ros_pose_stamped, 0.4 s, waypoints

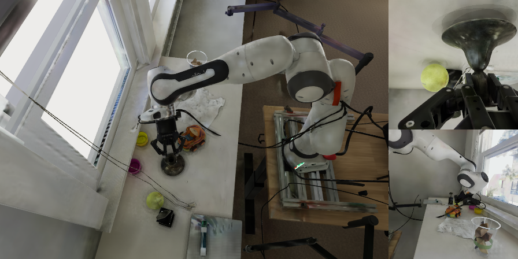R 576 159 73, -18 78 -60, -98 -20 3, 25. Camera 464 476 974, 3 -45 -89, -100 -6 -1
pose: {position: {x: 0.5764, y: 0.1587, z: 0.0733}, orientation: {x: -0.690, y: 0.571, z: 0.354, w: 0.271}}
gripper: {position: 0.0251}

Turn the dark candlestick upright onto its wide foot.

pose: {position: {x: 0.5783, y: 0.1610, z: 0.0652}, orientation: {x: -0.658, y: 0.559, z: 0.390, w: 0.320}}
gripper: {position: 0.0000}
